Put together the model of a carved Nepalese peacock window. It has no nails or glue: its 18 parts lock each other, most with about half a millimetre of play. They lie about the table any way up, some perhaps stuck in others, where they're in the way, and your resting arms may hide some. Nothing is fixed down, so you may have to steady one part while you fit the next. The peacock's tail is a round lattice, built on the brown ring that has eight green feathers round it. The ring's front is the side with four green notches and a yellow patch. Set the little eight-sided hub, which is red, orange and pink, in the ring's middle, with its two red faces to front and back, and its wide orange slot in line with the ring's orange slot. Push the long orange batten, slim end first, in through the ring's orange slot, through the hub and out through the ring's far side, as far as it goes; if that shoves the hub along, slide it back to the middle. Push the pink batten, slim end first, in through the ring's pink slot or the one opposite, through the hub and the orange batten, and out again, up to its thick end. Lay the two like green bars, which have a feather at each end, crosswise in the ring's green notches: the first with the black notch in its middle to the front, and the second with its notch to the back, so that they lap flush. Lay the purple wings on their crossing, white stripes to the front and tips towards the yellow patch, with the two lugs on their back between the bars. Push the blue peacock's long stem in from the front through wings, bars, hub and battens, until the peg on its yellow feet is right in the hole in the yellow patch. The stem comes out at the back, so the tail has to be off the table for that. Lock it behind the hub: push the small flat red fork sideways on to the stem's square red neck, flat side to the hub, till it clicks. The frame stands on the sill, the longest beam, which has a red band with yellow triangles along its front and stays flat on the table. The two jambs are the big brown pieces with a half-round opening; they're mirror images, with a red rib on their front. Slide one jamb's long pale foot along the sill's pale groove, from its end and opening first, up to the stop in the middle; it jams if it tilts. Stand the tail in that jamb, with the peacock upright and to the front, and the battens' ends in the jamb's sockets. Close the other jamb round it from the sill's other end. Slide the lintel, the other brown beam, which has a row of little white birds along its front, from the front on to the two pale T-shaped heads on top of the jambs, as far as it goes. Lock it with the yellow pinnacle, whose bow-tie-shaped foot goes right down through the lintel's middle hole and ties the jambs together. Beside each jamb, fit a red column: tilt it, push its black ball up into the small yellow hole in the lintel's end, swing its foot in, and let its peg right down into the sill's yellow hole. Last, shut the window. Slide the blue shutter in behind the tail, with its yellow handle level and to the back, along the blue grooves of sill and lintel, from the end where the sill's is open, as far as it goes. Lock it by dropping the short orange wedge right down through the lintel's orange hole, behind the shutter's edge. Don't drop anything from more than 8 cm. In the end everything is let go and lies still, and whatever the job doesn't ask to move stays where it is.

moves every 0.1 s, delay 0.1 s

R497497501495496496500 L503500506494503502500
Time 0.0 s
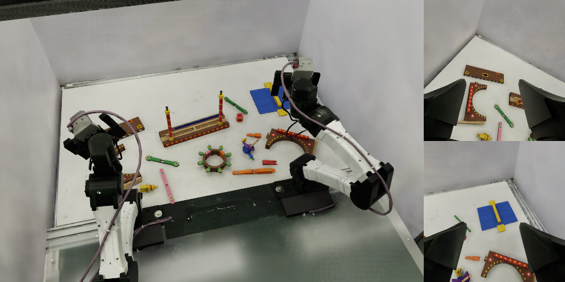C551 R568708483504509600600503496085 L413697421450502587580463547086

R494493502490491493500 L506500512489506504500
R489488500479483489500 L511500526478513508500
R487480497472476488500 L517499537470520511500
R484482489468472491500 L520502545465527512500
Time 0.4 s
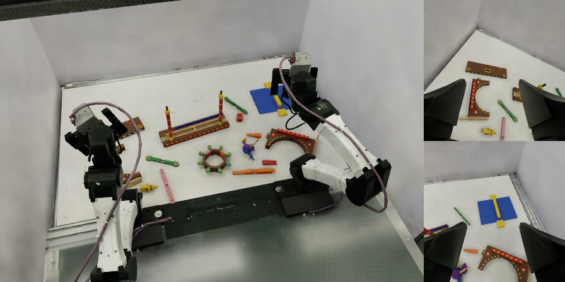C551 R566705485496523597600496505085 L414698427456515588585475547086

R481492479465469495500 L523507549463532511500
R481503473469473498500 L522511544467533508500
R484505470474477501500 L525510538472534506500
R488504474484484502500 L521506525481528503500
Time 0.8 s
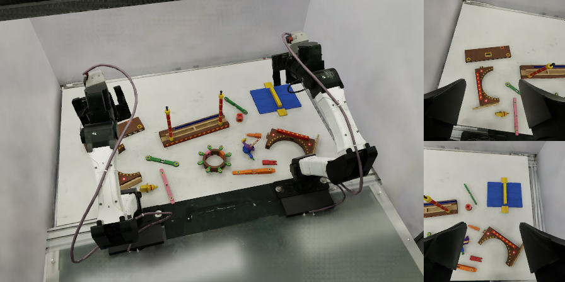C551 R562703484477551583596496528085 L418702444477548585596496528086

R494500480491490502500 L516501515487522502500
R497495487497494502500 L511496506495514501500
R499491492501497501500 L508491499500509501500
R501488496 L505489497503505501500
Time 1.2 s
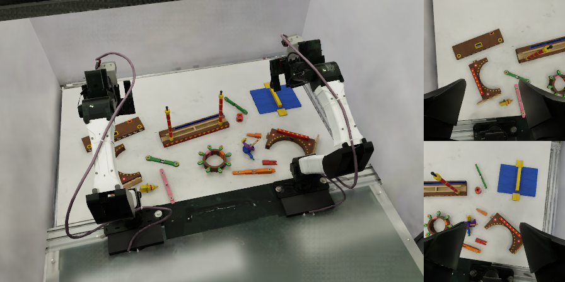C551 R561706480471559575593501536085 L421706449490560580599499513086

R501487498503500501500 L503488497503504501500
R501488498503500501500 L502487498504503501500
R501491499 L502487498504502501500
R502497500 L501489499504501501500
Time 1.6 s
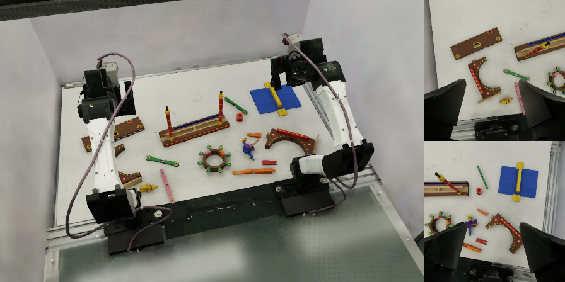C551 R561703479469558576593501537085 L422705448492560580599499510086

L501493499
L501496499
L500499500
hold
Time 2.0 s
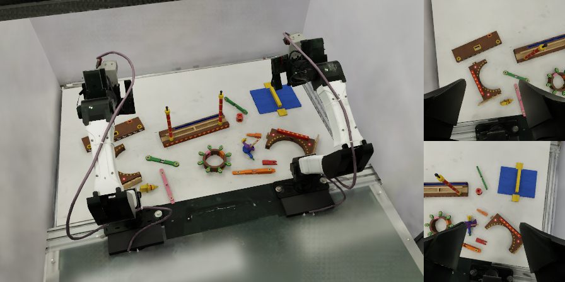C551 R561703479470558576593501537085 L422703448492557582600500510086

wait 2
R493503507501497501500 L504506510502503500500
R486507515502494502500 L508512520504506499500
R471517528505487505500 L521528534510514498500
R458528540507480508500 L533541544515521497500
R447544542509472511500 L544553544520526497500
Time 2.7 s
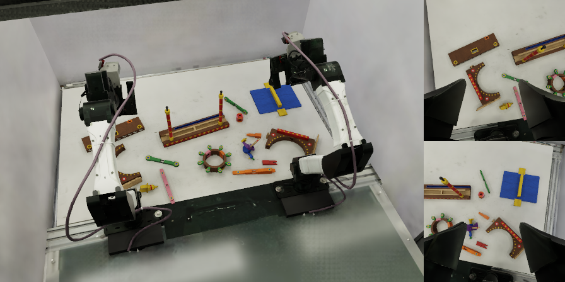C551 R558704482464555576591502542085 L425709452498556583600498504086

R441549542513466513500 L549552540525528497500
R441554532516463514500 L549551532528527497500
R445555522519463515500 L548549525528526497500
R451553508522464515460 L546546519526523498460
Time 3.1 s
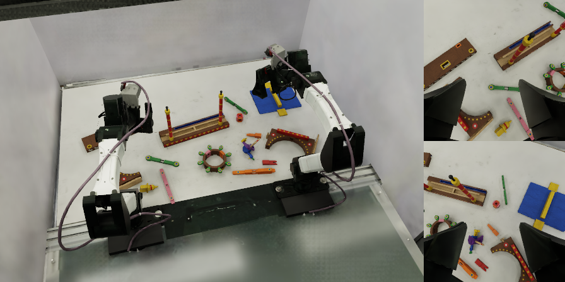C551 R544725491439549562575510566085 L438734459521546586598494479086

R454553498522466514460 L544543515524521498460
R452549494520469512467 L538527521520516499468
R449544492519473510494 L531514527517511499495
R446528499516479508500 L523497532515506499500
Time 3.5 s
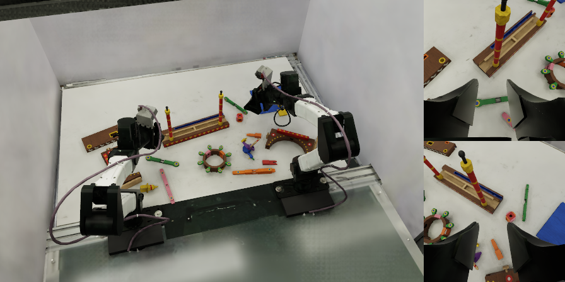C551 R532746491419536546552509585044 L450753462539535585591495460045

R448516504513485506500 L517492529513503499500
R459503509511492505500 L509488519511500499500
R468498510509497504500 L504489512508499499500
R480493511507501503500 L501489507507498499500
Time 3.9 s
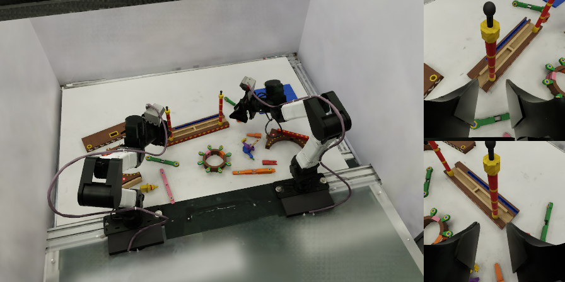C551 R518755490411530534537504593042 L455755469544530585589498455044

R488491510505502503500 L501492504505498499500
R493493507503502502500 L501495503503498500500
R495496504 L501497502
R496499502
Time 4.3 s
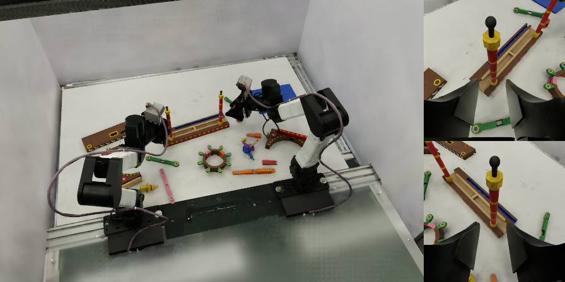C551 R515753492410526535536499593042 L455753470543526586589500455044

R496499502
R496500501
R497500500
L501502499
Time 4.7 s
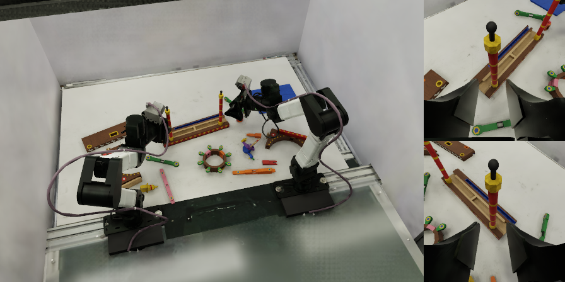C551 R514753493410526536537500593042 L455752470542525587590501456044

L501503498
L500503498
L500503499
L500502499
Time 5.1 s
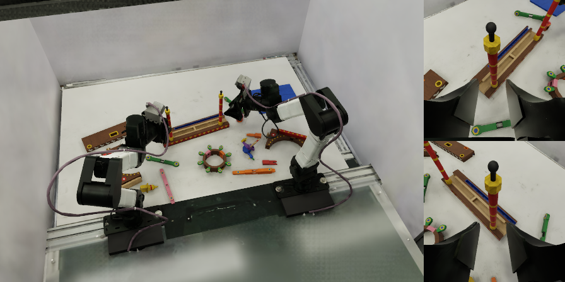C551 R514753493410525536537500593042 L455752470542525587590500456044

R493502503499500500500 L502504502499499500500
R488504505 L504505504499497500500
R485506507499501500500 L504505505499496500500
R487506506 L504504508500496500500
R490504506 L502502510501495500500
R491501507 L502501511501496500500
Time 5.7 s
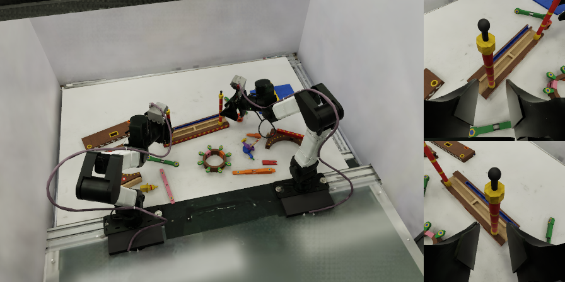C551 R509755494410526535537501593042 L457754471541527587591500458044

R492501506 L502498511502496500500
R495501504 L501495512503497499500
R498501502 L502493514503498499500
L503492515503498499500
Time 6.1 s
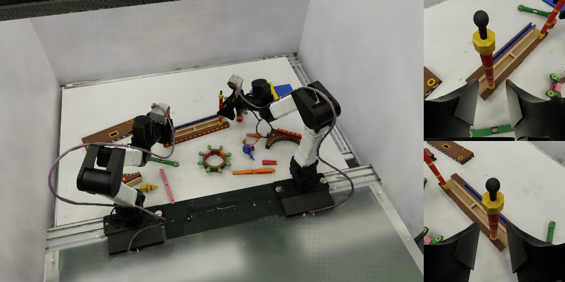C551 R507755495410526536538501593042 L458757473538529588592499460044

L503490513503499499500
L502486512505499499500
L501485510505499499500
L501486509504499500500
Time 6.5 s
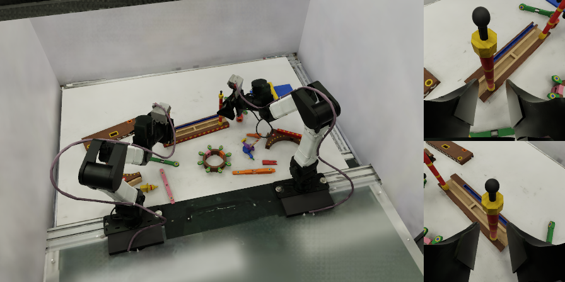C551 R507755496411526536538501593042 L459758474538528588592499461044

L501488508503500500500
L501489508503500500500
L501491506
L500496503
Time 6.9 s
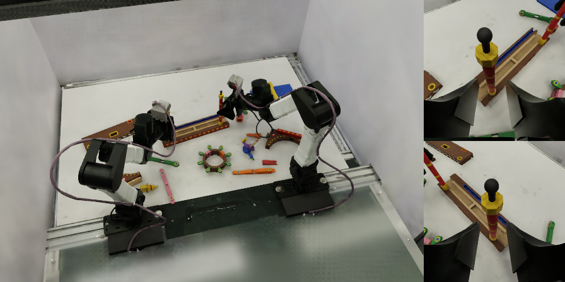C551 R507755496411526536538501593042 L459755476537526589592499461044

hold
R500500500500500500460 L499500501500500500460
R500500500500500500460 L499501500500500500460
R500500500500500500470 L499501500500500500470
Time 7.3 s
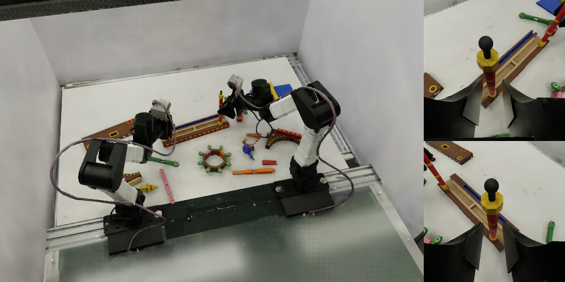C551 R507755496411526537538501592012 L459755476537525589592500462012

R500500500500500500488 L500501499500500500489
R500500500500500500488 L501501499500501500489
R500500500500500500488 L501501499500501500489
hold
hold
L501501499
L501501499
L501501499
L502501499
L502501499
L502501499
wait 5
R500494500 L500495499
R500489500 L500490499
R500483500 L500484499
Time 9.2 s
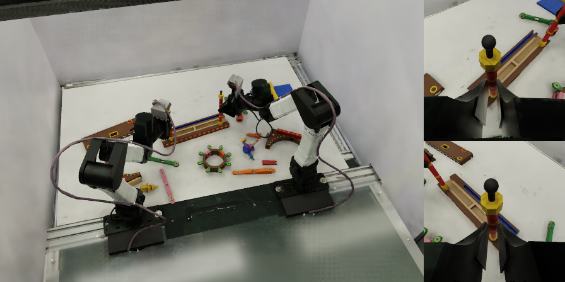C551 R507755496411526536538501592013 L459755476537525589592500461012

R501477500 L501477499
R501477499 L501480499
R501481498 L499486500
R502491497 L496496500497497500490
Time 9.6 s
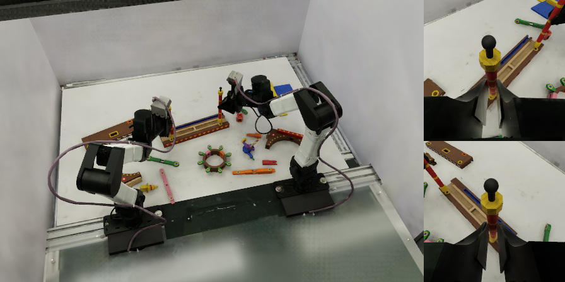C551 R506750497410525537538500592013 L460750476540523588591501458012

R503499496 L495499500497496500490
R503498496 L495496501498496500490
R502498496 L495494502499496500490
R502497497 L495494503500496500490
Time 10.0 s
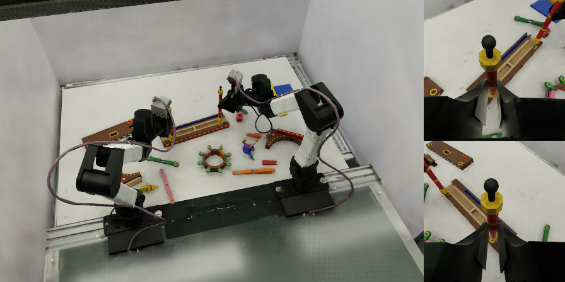C551 R507750496411526537538501592013 L460750475541526588591499458013

R502496498 L495494503501496501490
R501498499 L496498502
L497500501
hold
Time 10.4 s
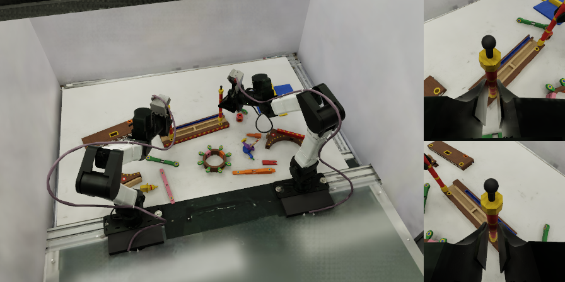C551 R507749496411526537538501592013 L459749476537526589592500462013

hold
hold
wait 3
R501490501499501500490 L500488500
R502480502498502500490 L498478501
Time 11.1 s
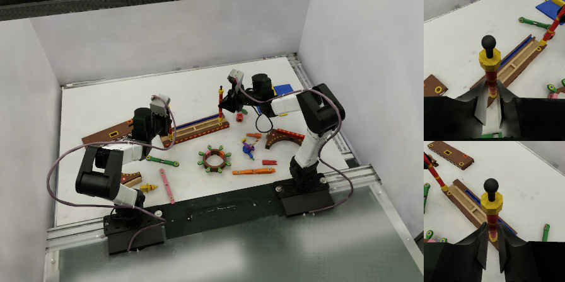C551 R507749496411526537538501592013 L459749476537526589592500462013

R515481512487510500490 L480472505494494503490
R526484521477517500490 L462473508488489506490
R540502528465526500490 L437492505476482510490
R550520529456532499490 L418514497466477513490
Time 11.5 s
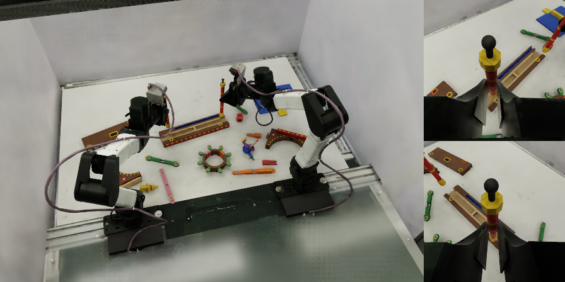C551 R510742499413528541545509589013 L455735480532525591594501467013

R553533522451534500490 L411537482457476514490
R554539518449535501490 L411551471451476513490
R554542513449537502490 L415558457448478510490
R555541509450538503490 L419556448448479507490
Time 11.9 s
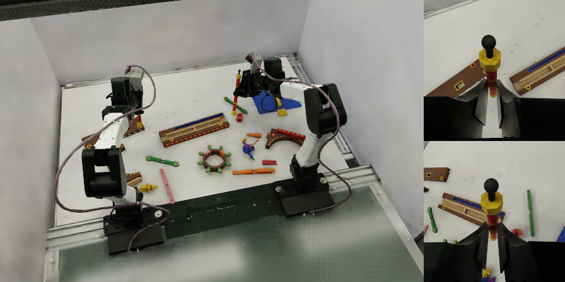C551 R525746509428546552569540560013 L428735481504553585600505492013

R555537504452539504490 L425553438449481503490
R555534502454540505490 L430550432450482500490
R555532499455541505490 L436549426450484496490
R554532495455542505490 L442547422450485493490
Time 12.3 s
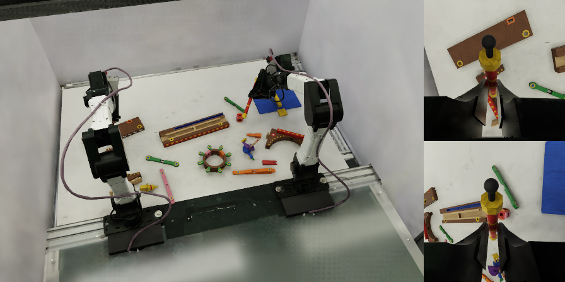C551 R542755512446566552581558510013 L403747469485583554599509512013

R553530491456542506490 L449548419451487488490
R553529487457543506490 L456549417452488485490
R553528483457544506490 L466552419455490481490
R552527480457545506490 L474553422459491479490
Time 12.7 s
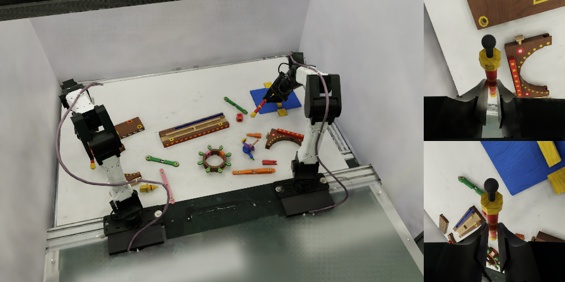C551 R558761513461581543570557457013 L384761451488598513596509526013

R550527477458545505490 L486549435467494481490
R549527473458545505490 L494544448474497483490
R546528470458544505490 L502533464483500488490
R544528468459543505490 L506527475488501491490
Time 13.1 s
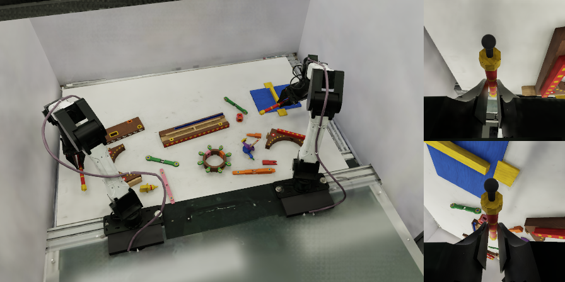C551 R573767510471592528540538416013 L376777436502599485594504533013

R536532469463537504490 L507522481492501493490
R528534469467532503490 L508522482493500494490
R516534475476521503490 L510522480493500493490
R508531481483513502490 L511520479492500493490
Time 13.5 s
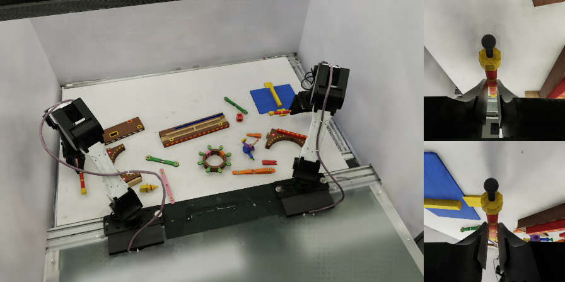C551 R585775505475596510506512401013 L375781436502599483595503532013

R503527484488507502490 L511515479493500493490
R501526486491504501490 L511511479493500493490
R500525485492503501490 L512510479493500493490
R500525483492503501490 L512509479492500493490
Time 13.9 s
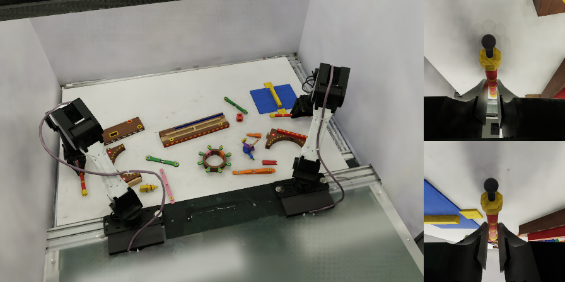C551 R586779505475597507500507400013 L375783436502598483595503532013

R499521482491502502490 L512509479493500493490
R499518483491502502490 L512509479493500493490
R499515483491502502490 L511509481493500493490
R499514483492502502490 L508506486495500495490
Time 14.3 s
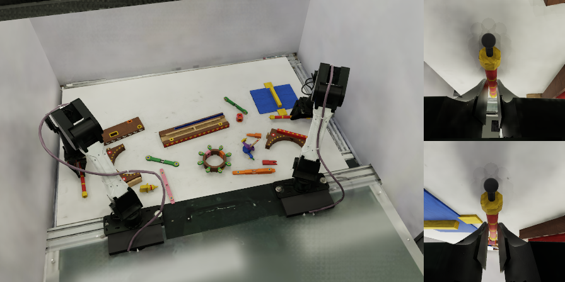C551 R586782505475597507499507400013 L376785433504598480595503532013

R499513483492502501490 L506502493497500496490
R499513483492502501490 L505501495498500497490
R499512484492502501490 L505501495498500497490
R500508487494502501490 L505501495498500497490
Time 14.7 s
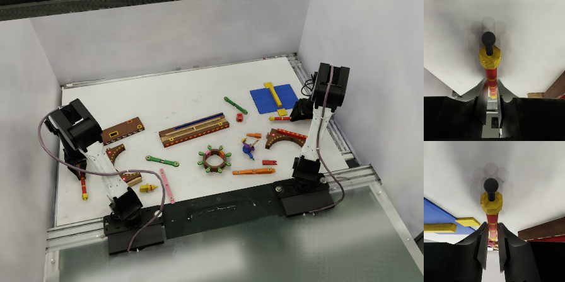C551 R586784504475597505499504400013 L376785432506598479595502532013

R500503492496501501490 L505501495498500498490
R500500494 L505501495498500498490
R499499496 L505501496498500498490
R499499497 L505501496498500498490
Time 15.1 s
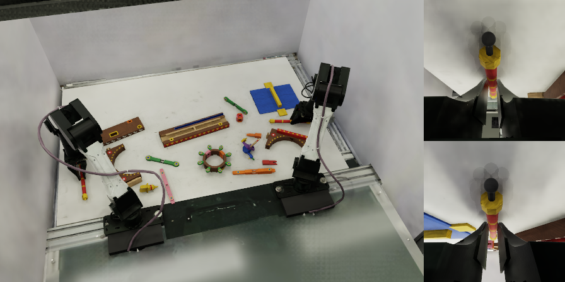C551 R586785502474597502497501400013 L376785432506597478595501532013

R499499498 L505501496498499498490
L505501496498499498490
L505501496
L504501497
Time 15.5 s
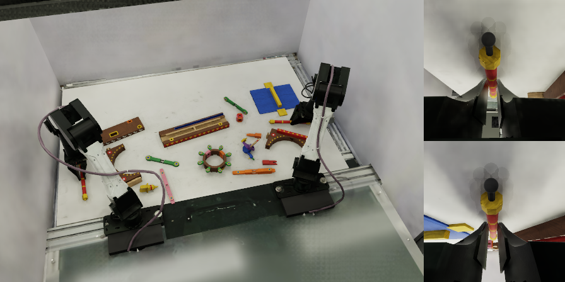C551 R586785501474597500497500400013 L376785432506597478595501532013

L504501497
L504501497
L504501497
L504501497
L504501497
L504501497
L504501498
L503501498
L503501498
L503501498
R500500501501500500520 L503501498498500499521
R500500501501500500520 L503501498499500499521
R500500501501500500518 L503501498499499499519
L497497505
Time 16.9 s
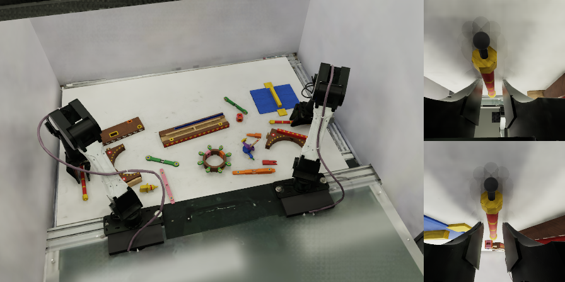C551 R586785501474597500497499400030 L378786429510596474595499532032

L495497508503499503500
L495497508503499503500
L494497508503500503500
L495497508503500503500
L495497508503500503500
L495497507503500503500
L495497507503500503500
